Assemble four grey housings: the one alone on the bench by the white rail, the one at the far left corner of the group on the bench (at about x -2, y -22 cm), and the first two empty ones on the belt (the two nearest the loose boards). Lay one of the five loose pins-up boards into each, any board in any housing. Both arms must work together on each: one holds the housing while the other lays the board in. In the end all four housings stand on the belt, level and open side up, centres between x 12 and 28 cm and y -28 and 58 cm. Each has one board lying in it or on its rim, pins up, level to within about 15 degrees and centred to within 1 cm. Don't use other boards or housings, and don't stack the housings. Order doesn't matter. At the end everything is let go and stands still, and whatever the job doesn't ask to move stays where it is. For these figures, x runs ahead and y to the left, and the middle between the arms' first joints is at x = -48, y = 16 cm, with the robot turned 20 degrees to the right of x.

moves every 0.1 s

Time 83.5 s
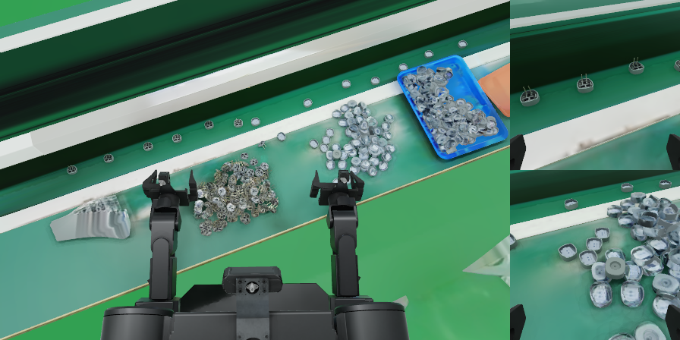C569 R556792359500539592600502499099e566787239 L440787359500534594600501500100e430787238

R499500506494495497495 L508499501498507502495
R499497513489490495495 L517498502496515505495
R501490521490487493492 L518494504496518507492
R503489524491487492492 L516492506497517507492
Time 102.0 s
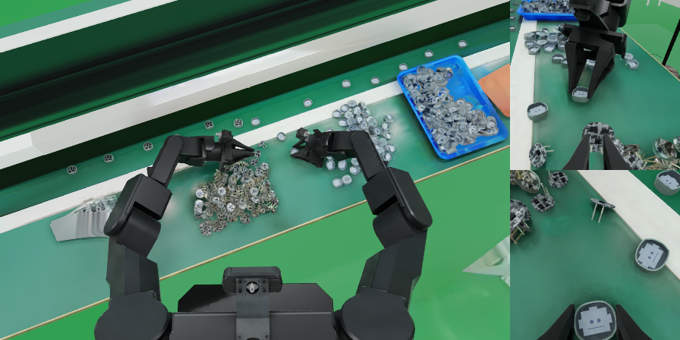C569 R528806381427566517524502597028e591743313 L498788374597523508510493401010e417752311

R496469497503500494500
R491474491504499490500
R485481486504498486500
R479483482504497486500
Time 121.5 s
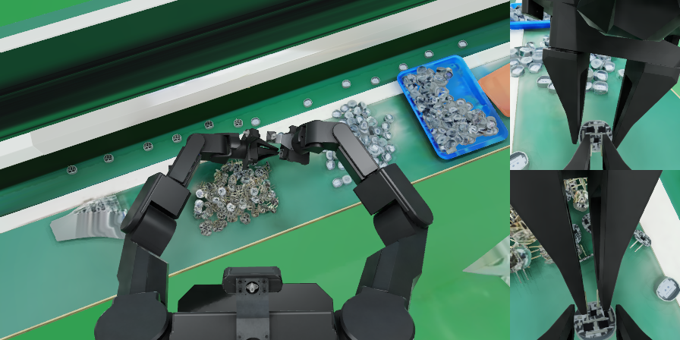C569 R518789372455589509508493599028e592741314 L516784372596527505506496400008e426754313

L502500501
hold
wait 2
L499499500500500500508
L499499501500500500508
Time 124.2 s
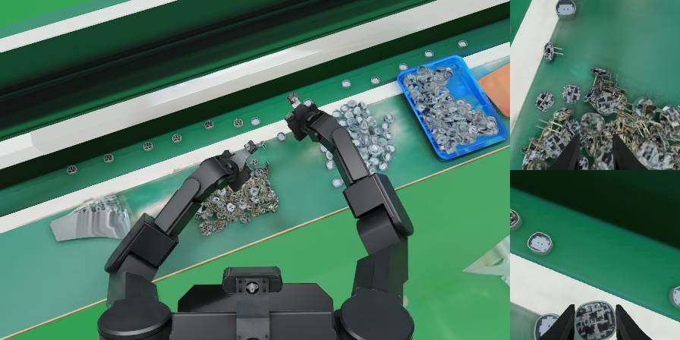C569 R525794407456568558576493565028e583752311 L495788360546580539563501422023e415768291

R510515527500517506500 L518524498
R507518524500514504500 L508520500
R505518521499510502500 L501513498
R504511520500507501500 L502505497
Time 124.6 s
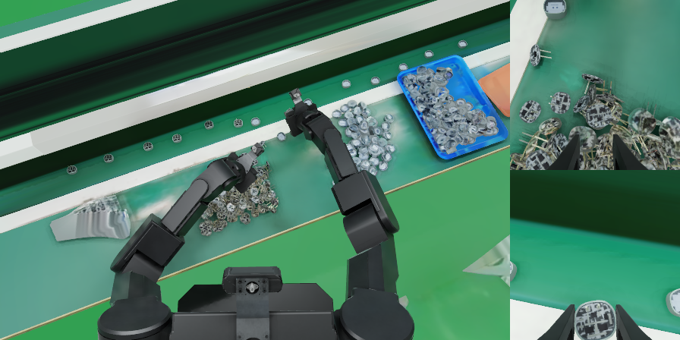C569 R526800413461566565585498552028e577753313 L498793361546580538563501423023e418770292

R506504517500506500500 L502504497
R504505512500503499500 L502504497
R503507509 L502503496
R502508508 L502503496
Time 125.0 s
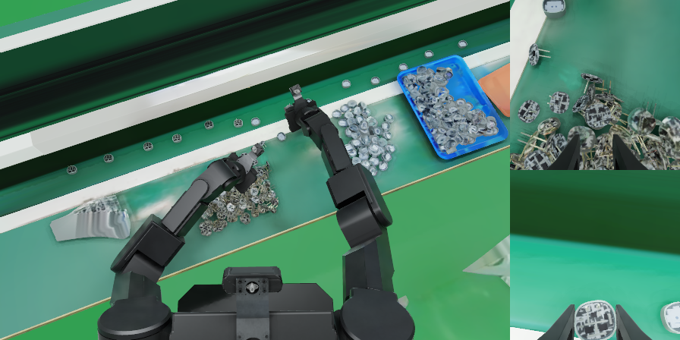C569 R526802418464564568588499548028e572751316 L498793361546580538563501423023e418770292

R501506507 L502502498
R500506506
R500507506
R500507506
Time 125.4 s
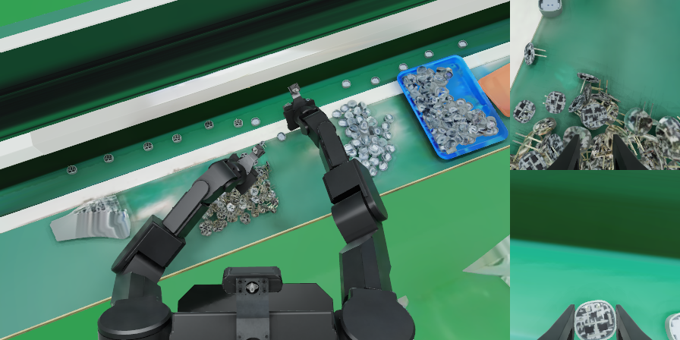C569 R525804421464564568588499548028e569748319 L499794360546580537563500422023e418770291

R502504504
R503502502
R504502501
R504501501
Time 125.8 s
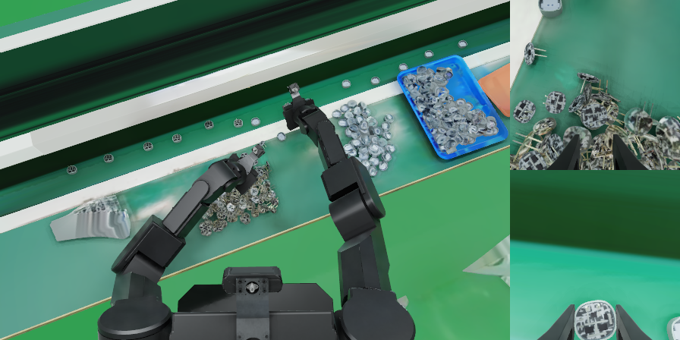C569 R525805421464564568588500547028e567747320 L499794360546580537563500422023e418770291

R503500501
R502499501
R502499502
R502499502
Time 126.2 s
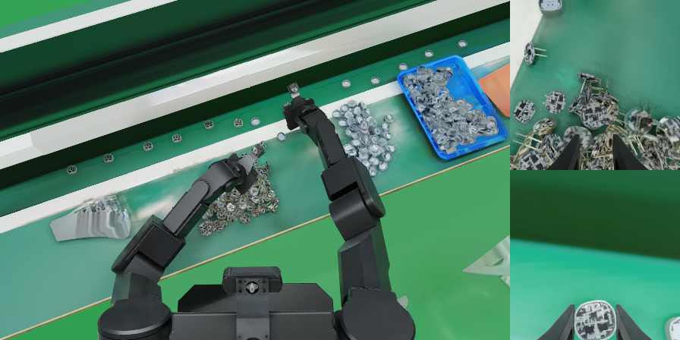C569 R525805422465565567588498548028e567747321 L499794360546580537563500422023e418770291

R502500501
hold
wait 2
R500503499 L503505502500502500500
R500505499 L505509505500503500500
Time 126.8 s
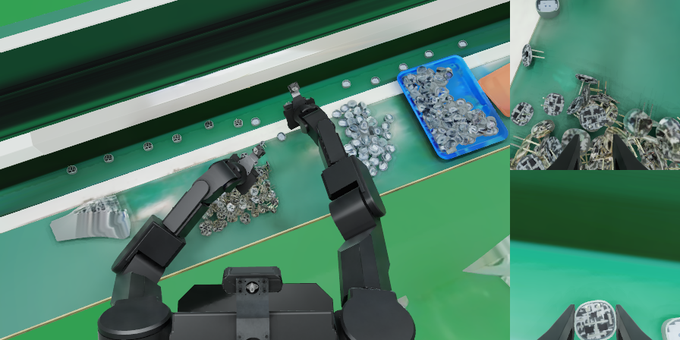C569 R525805422465565568588498548028e567746321 L499794360547580537562500422023e418770291

R500506499 L505512505499503501500
R499504499 L503505505
R497502500 L503502505
R497502501 L504503504
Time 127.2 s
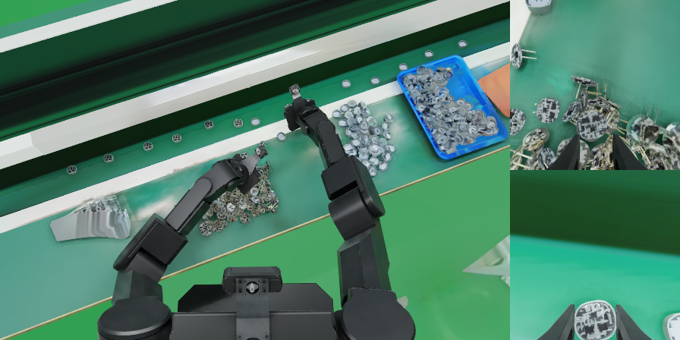C569 R526807421465565567588498548028e567746321 L501798361547581535560499420023e419770293

R497503501 L504504504
R498501501 L504504504
R499501502 L503503504
R499503502 L502502504
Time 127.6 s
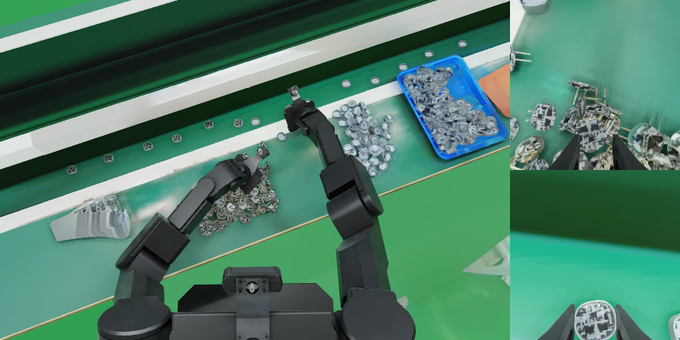C569 R526809421465565568588498548028e566746322 L502801362547581535560499420023e421770293

R499503501 L501499503
L500498502
R498498501 L501497502
R498498501 L501497502
R498498501 L501497502
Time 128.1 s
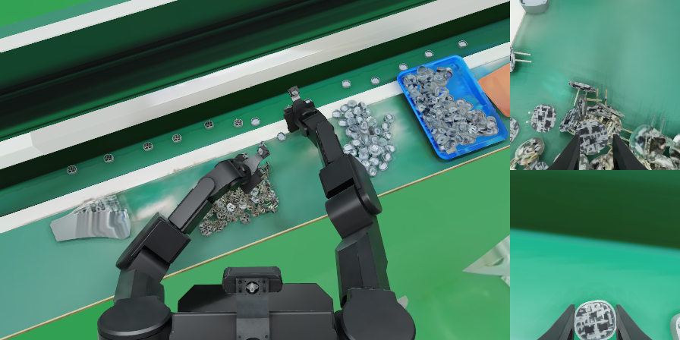C569 R526810421465565567588498548028e565745322 L502801363547581535560500420023e421770293

R498498501 L501497502
R498498501
hold
hold
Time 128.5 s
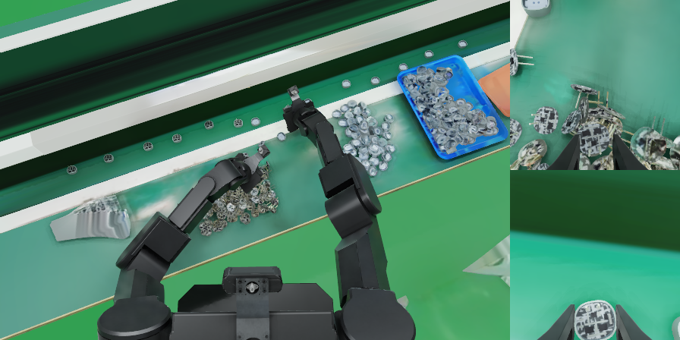C569 R525809421465565567588498548028e565745322 L502800363547581535560500420023e421770294

hold
hold
hold
R501500500500501501514 L500500500500500500495
R500500500500500501513 L500500500500500500495
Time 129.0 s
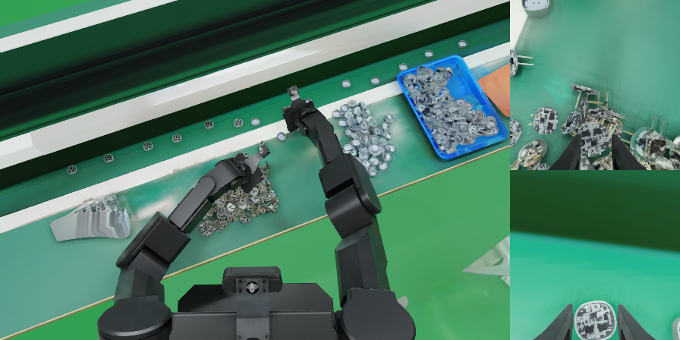C569 R525809422465565567588498548035e565745322 L502800363547581535560500420020e421770294

R500500500500500501509 L500500500500500500492
L500500500500500500493
L500500500500500500493
L500500500500500500495
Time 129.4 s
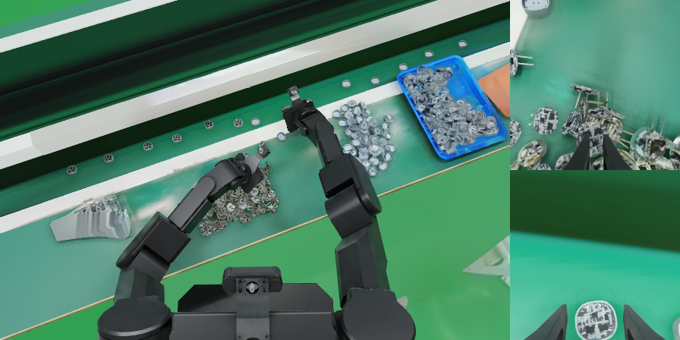C569 R525809421465565567588498548039e565745322 L502800363547581535560500420009e421770294

hold
hold
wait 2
R503487494 L500490500
R506475488 L500479500
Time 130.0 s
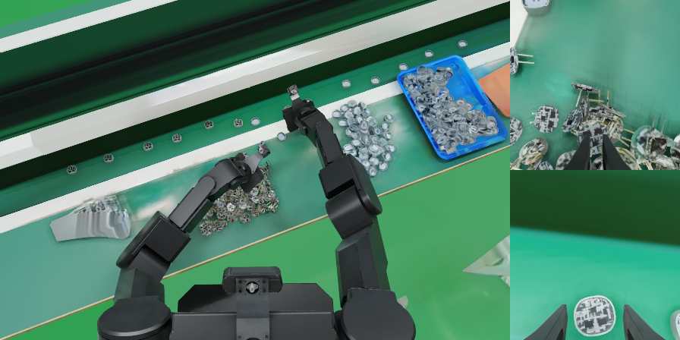C569 R525807420466567566588498547039e566746321 L502800363545582534560500420009e421769294

R514463493505503502513 L500471502502501497500
R530467499505509502513 L502466502504504493500
R533473506505512503508 L498474506505506489500
R532479510505514502500 L493484509506508487500
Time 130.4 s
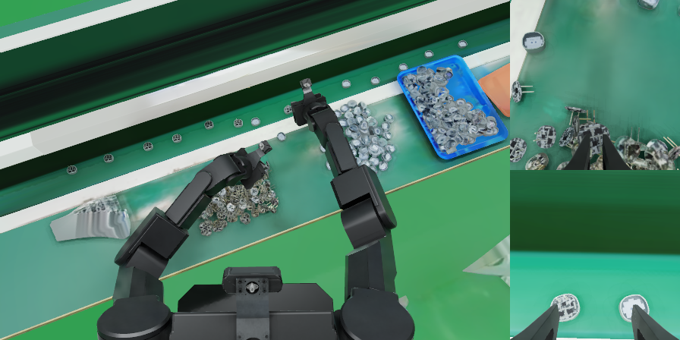C569 R535796422475563573594498534051e575751315 L506789363559574534552497415009e420768296

R521491505502509501500 L486497509503504493500
R519504505501507501500 L484503511502504493500
R523511508501509501500 L489501509504507489500
R522514506499508501500 L485504510502503494500
